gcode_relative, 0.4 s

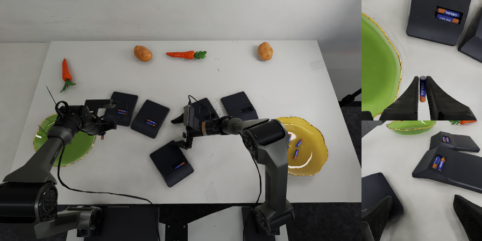R 320 19 22, 5 90 -44, 100 -7 -3, 94. L 304 291 92, 17 0 -98, 2 -100 0, 9. Camera 5 -5 857, 41 -1 -91, -1 -100 0

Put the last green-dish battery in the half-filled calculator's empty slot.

T1 G91 G1 X0.0 Y0.0 Z0.0 A0.0 B0.0 C0.3 S93.6
T2 G91 G1 X-32.2 Y-105.5 Z6.8 A-1.1 B-7.5 C-20.2 S0.0
